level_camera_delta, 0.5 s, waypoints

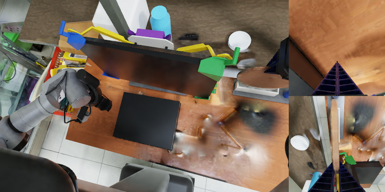R 268 639 236, -17 98 5, -23 1 -97, 11. L -334 821 195, -1 100 0, -77 0 64, 3. Camera 854, -19 95 25, 98 20 0

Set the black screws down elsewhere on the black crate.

R502522498499499499489 L500486502501500498497
